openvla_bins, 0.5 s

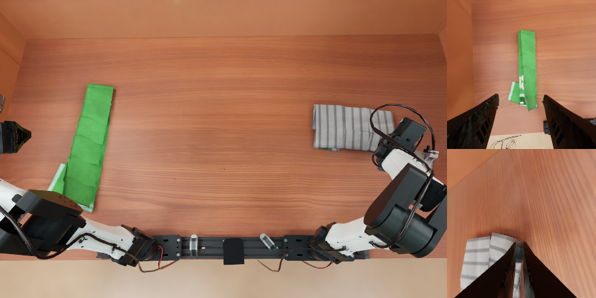R 537 21 875, 59 4 81, -17 98 7, 11. L -492 -36 655, 5 -14 99, 100 6 -5, 63. Camera 890, -1 -32 -95

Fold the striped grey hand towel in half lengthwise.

130 131 131 129 125 131 0 128 128 128 128 128 128 174
